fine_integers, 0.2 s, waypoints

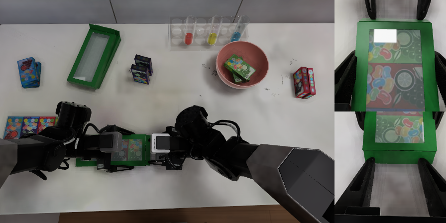R 264 52 17, 1 79 -61, 100 0 1, 52. L 268 116 13, -1 -79 -61, -100 1 0, 86. Camera 183 14 622, 30 -1 -95, -2 -100 0
26447,5203,1679,-16759,-16792,-8308,5205,26814,11550,1319,16643,-16807,8141,8641

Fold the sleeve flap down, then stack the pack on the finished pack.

26579,5904,1508,-16833,-16843,-8282,5090,26807,11542,1336,16638,-16784,8159,8028
